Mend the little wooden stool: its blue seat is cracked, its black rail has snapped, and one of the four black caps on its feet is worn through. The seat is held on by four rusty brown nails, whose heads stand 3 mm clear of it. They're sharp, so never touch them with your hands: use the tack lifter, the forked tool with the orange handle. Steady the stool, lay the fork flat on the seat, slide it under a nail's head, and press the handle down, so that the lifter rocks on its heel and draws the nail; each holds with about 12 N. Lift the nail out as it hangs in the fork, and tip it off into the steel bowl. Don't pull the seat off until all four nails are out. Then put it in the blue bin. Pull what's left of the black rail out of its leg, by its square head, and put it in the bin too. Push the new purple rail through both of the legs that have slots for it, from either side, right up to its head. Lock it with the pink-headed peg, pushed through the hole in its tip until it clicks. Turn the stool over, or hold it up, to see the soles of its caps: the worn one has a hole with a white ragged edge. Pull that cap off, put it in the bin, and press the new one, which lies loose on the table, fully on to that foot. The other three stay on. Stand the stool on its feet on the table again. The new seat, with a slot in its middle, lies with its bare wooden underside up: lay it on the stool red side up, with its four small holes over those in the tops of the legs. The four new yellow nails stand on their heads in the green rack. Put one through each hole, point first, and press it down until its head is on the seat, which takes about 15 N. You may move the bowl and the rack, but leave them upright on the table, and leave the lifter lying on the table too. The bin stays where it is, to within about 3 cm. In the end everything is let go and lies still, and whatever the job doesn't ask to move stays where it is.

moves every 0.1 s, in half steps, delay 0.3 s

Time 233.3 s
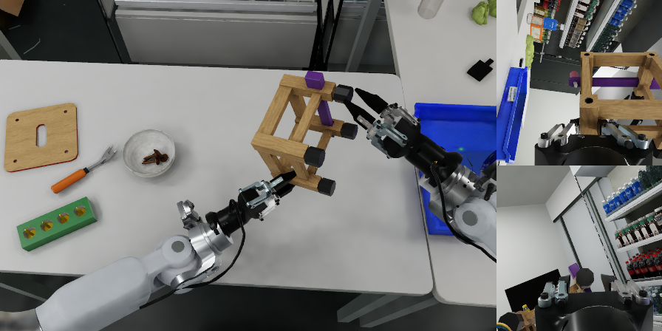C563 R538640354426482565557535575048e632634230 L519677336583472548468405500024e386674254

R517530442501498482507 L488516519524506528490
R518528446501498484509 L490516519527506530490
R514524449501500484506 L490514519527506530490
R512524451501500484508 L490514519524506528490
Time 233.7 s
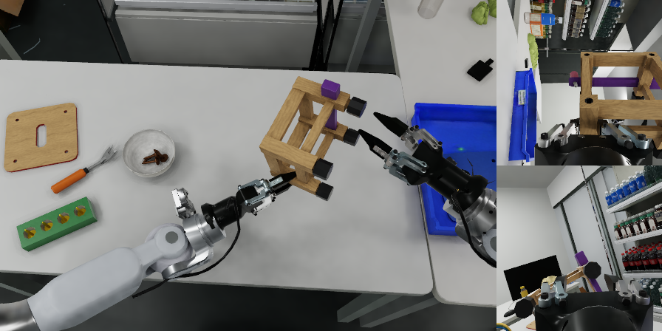C563 R543644343424491564560526575059e636628218 L518679337589479540482402487024e384671257

R514522455501500486506 L488514519524506528490
R515520457501500488507 L488514519524506528490e495482510
R513520459501498488505 L488512521526506528490e497484510
R511520461499498488506 L488508523526504526490
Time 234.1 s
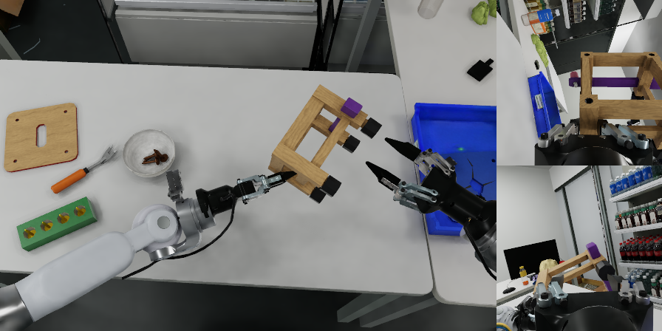C563 R546649332423499564563518576069e637623208 L517682339595492531502405469024e382665261

R511518463499500488505 L486506525526504526490
R509518465501500490506 L488512519524506528490
R509518467501500490500 L488512519524506528490
R510516469499500490505 L490510521526504528490
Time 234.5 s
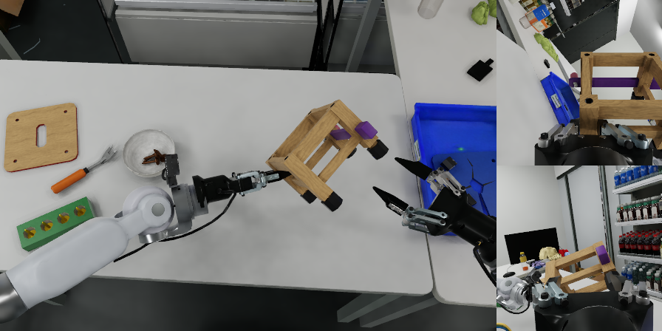C563 R549653324423506564564512576076e637619200 L516686341596506526518415451024e382661263

R510514471499500492500 L490512521526504528490
R510516473499500492505 L491510517524506526490
R508514473501500492500 L491508517524508526490
R508512475501498492505 L489508517526506528490
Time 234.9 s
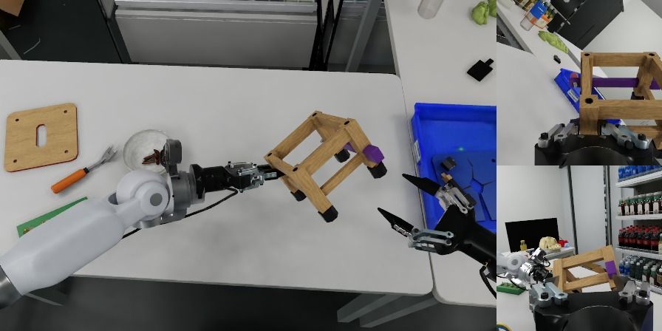C563 R552656318424511564564507576082e637615194 L514689344595522524532431436024e381656267

R508512477499500492500 L490508519526506528490
R508512479499500492500e495476486 L493508515526508526490
R506512479500500494500e495476488 L493508517526506526490
R503506488 L495508514524506526490
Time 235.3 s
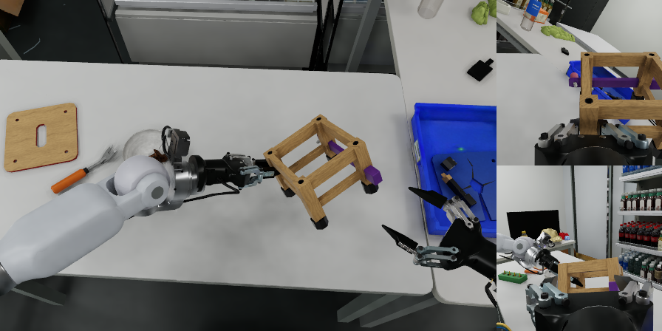C563 R553659312424515563564503577087e636612189 L512693346590537524541452422024e381651270

L497506514524508526490
L495506516526506526490
L495506514526506526490
L497514508520506520490
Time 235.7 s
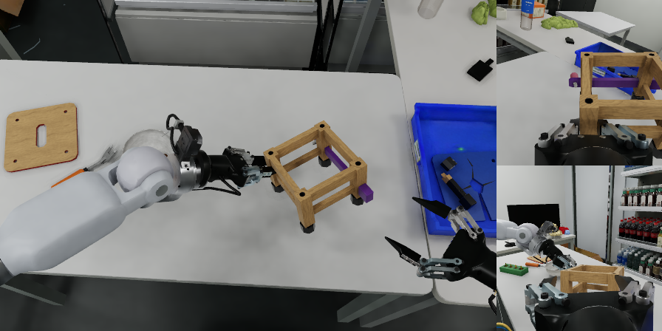C563 R554661309424518563564501577088e635609187 L510696349582550527543476413024e382646273

L501518508513504513490
L498524506506500505490
L500522506e505490508
L499516508e503486508
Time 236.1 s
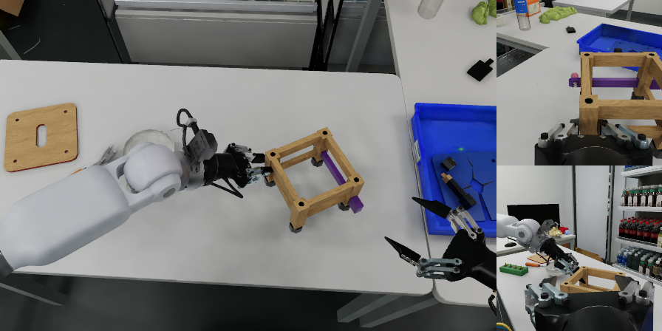C563 R554660309425518563564501577088e635609187 L509698351575558532542496409024e383643275

L499512508
L499510508
L498512506
L498510506
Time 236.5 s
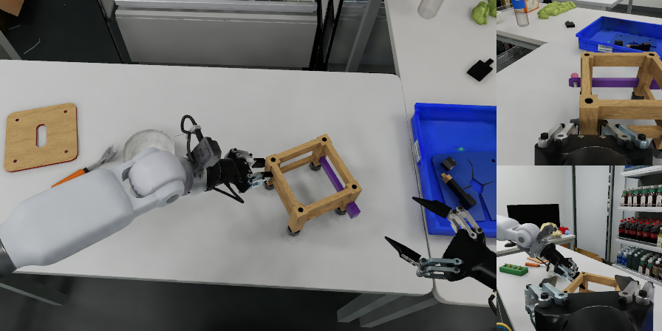C563 R554660309425518563564501577088e635609187 L509704350574560532541499409024e383642277

L499508508
L501510508
L498514506
L498510506
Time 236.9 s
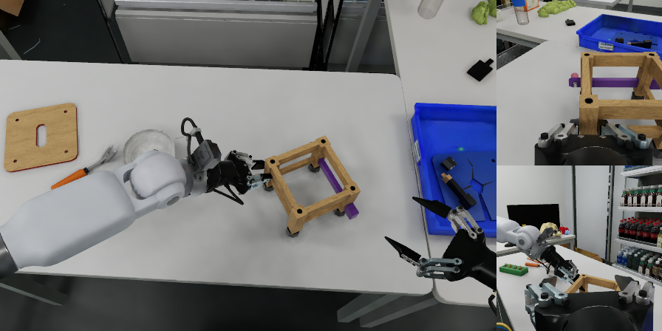C563 R554660309425518563564501577088e635609187 L509706351573560532541499409024e384642277

L496508504
L496506504
L496506504
L496506504
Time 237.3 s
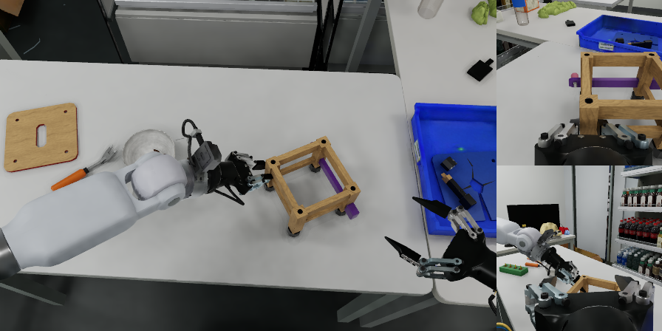C563 R554660309425518563564501577088e635609187 L510707351574559533541499409024e384643277

L496506504
L496504504
L496504504
L496504504
L496502504
L496502502
L496502502
L496502502
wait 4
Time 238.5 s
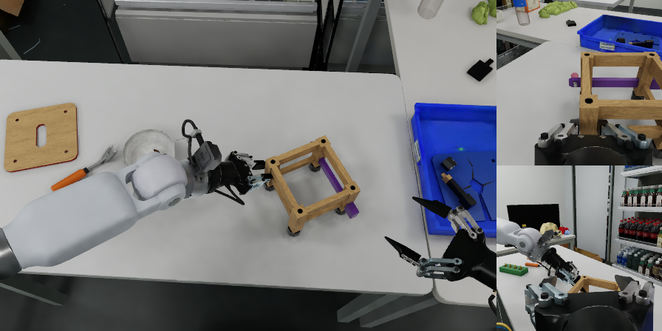C563 R554660309425518563564501577088e635609187 L510707351574559533541499409024e384643277

L500500500
hold
L500500500500500500522
L500500498500500500522
L502498498500500500519
L508494495500502498506
L493482487
L476470482
L451466484500496500500
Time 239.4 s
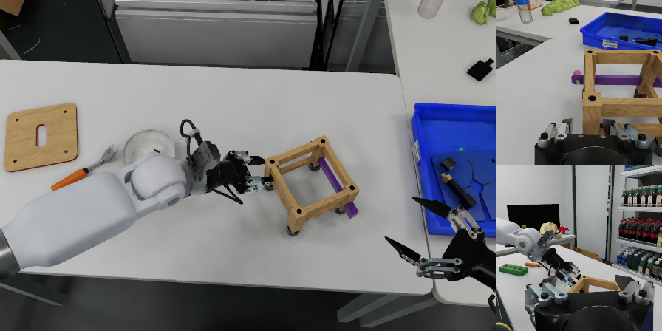C563 R554660309425518563564501577088e635609187 L508708352573559534542500409044e384643277

L441468485500492500500
L441472487500490500500
L441482489500486500512
L435490493498482500512
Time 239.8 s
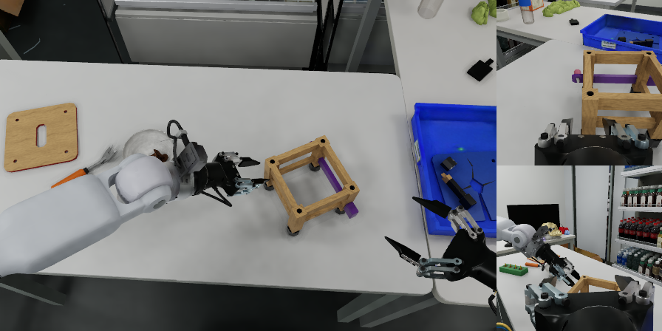C563 R554660309425518563564501577088e635609187 L503705349573560534543499410045e379641273

L431496494498480500508
L462496497500488498500
L461496493498490498509
L444496497498484500509
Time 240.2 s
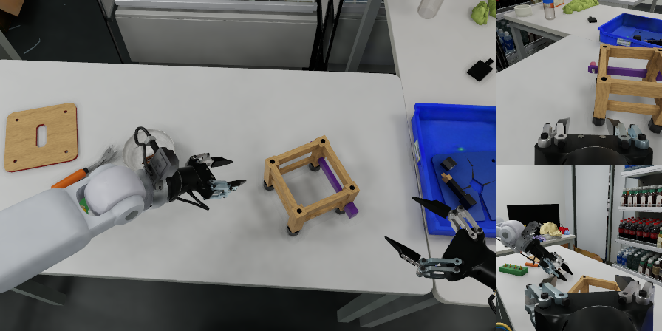C563 R554660309425518563564501577088e635609187 L487702348567561543554499416056e370637263

L426496500498480502506
L461496493498490500500
L459496495500488500508
L444498497498482500508
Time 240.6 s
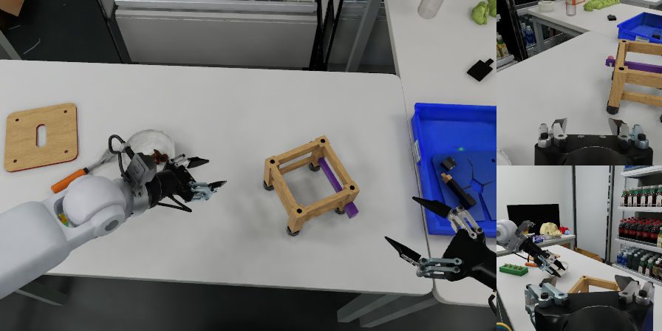C563 R554660309425518563564501577088e635609187 L476701348562561549563498423064e365635256

L429498496498480500506
L462496497500488498500
L462496497500488498509
L444496499498484500508
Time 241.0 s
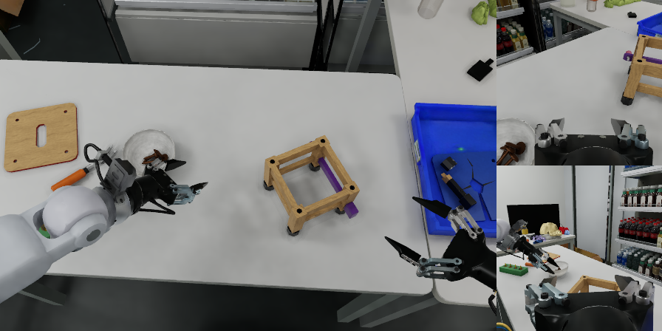C563 R554660309425518563564501577088e635609187 L465702348555562555572498430072e361633249

L426496500498480502506
L460496499500488500500
L462498501500488500509
L444500507498482500508
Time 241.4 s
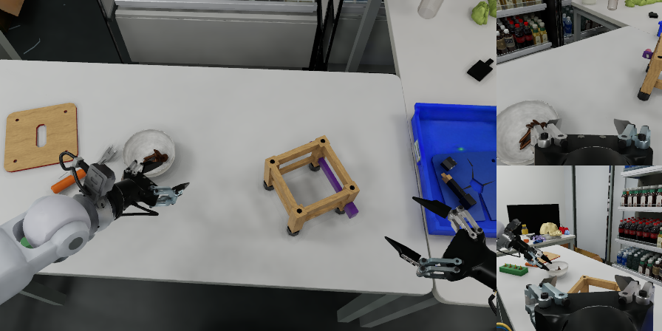C563 R554660309425518563564501577088e635609187 L454701347549563560579497439080e358631242

L431500510498480500506
L433500515498480500500
L430504522498478500500
L432504524498478500500
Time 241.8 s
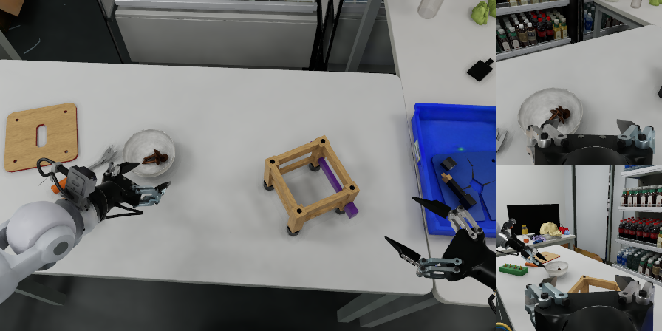C563 R554660309425518563564501577088e635609187 L445702348542564564585497447087e356629237

L432506528498478500500
L433506534500480502500
L433506536500480502500
L435508535498478500500
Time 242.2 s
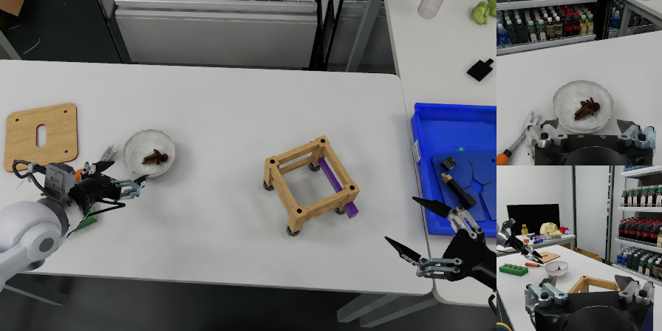C563 R554660309425518563564501577088e635609187 L430703352531566569593496462088e355627234

L437508537498478500500
L437506539500480500500
L462502525500488500500
L460502525500486500500
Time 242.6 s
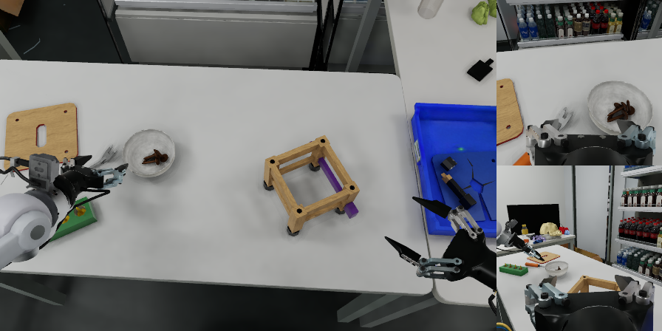C563 R554660309425518563564501577088e635609187 L416705359519567572597497477088e355627235

L450504532498482500500
L437504539500480502500
L462500525500488500500e505516508
L462502525500486500500e505518508
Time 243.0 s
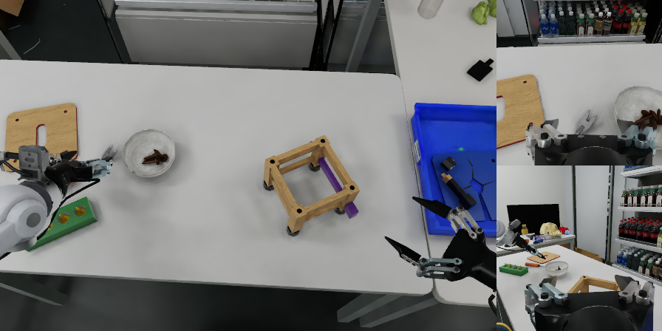C563 R554660309425518563564501577088e635609187 L406707364511568573599497488088e356629237

L448506532500482500500
L437508537498480500500
L458504524498486500500
L460502525500486500500
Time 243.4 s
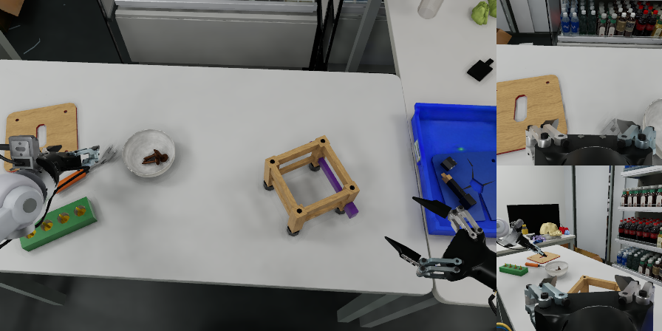C563 R554660309425518563564501577088e635609187 L397708370502569573600498499088e357631239

L450506530500484500500
L445504535500482500500
L458500526500486500500
L478512522500492500500
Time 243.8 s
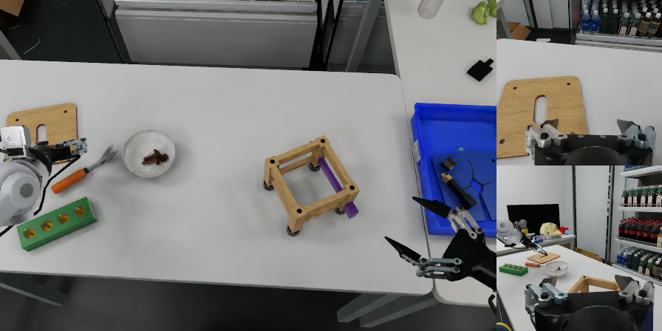C563 R554660309425518563564501577088e635609187 L387710375493570571599499511088e359633243

L486522519
L491524517
L491520511500498500500
L493516509
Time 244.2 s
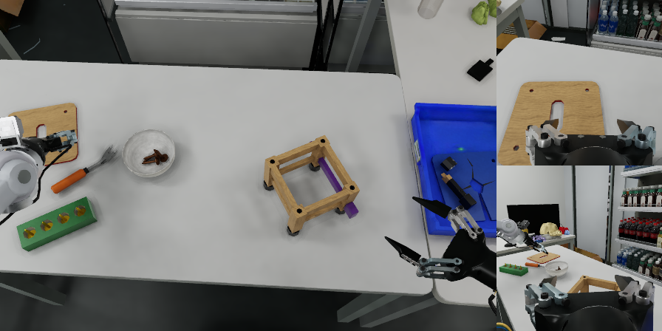C563 R554660309425518563564501577088e635609187 L380712381487570570598499519088e360635247

L497514508500498500500
L495514508
L497512508
L495514506
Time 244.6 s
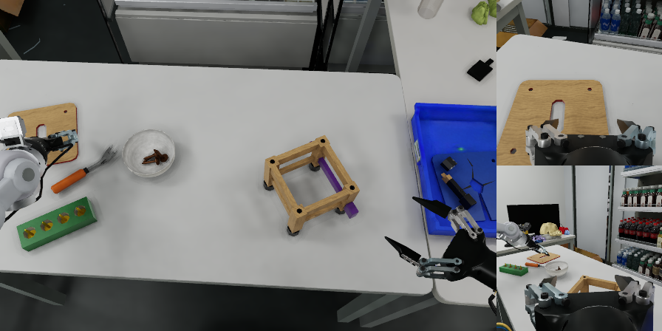C563 R554660309425518563564501577088e635609187 L378716383487570570598499520088e362637249

L497510506500498500500
L500506504
hold
hold
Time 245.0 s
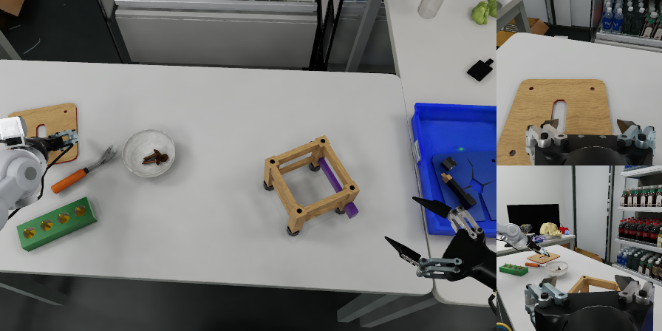C563 R554660309425518563564501577088e635609187 L377718384486570570598499521088e363638251

hold
R489502507496500504500 L501508508
R475504512493500511500 L499516514
R453506520488500519500 L497522516
R442512525482502526500 L495522514500500502500
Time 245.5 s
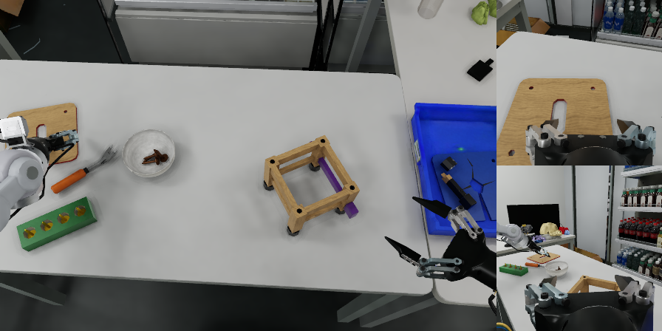C563 R554660309425518563564501577088e635609187 L377719384485570570598499521088e363638251

R434514525478502528500 L495522516
R434516525478500526500 L495522516
R434514525480500526500 L495514508500500502460
R434516525480502526500 L496506500500498502460
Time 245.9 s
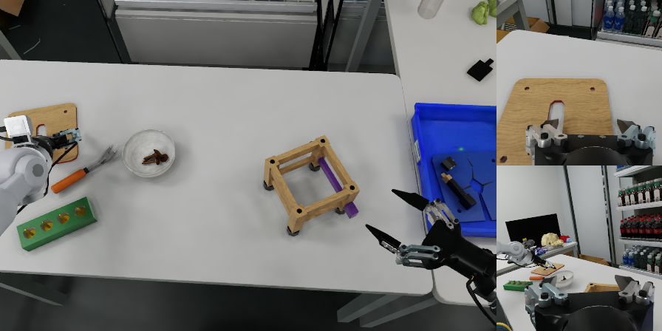C563 R545661314424513563564518574088e637615195 L377723388485570570598499521088e365641254

R434516525480502526500 L500502500500500502460
R434516525480500528500 L502502500500500500460
R438516525480500526500 L502486500500500500460
R440516527480502526500 L502470500500500500460
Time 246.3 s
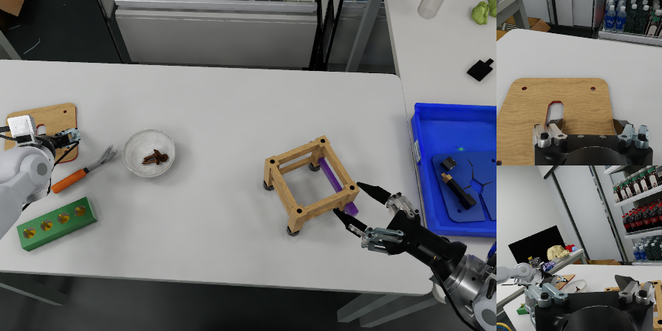C563 R532663320423507563560540569088e637624207 L376725390484569570598500522076e367642256

R446514522484502523500 L512444497502502494490
R449514520486500519500 L524428494505504488490
R467512513489500513500e486538523 L520440496505504492490
R473508510491500511500e487536515 L535452489505506486490
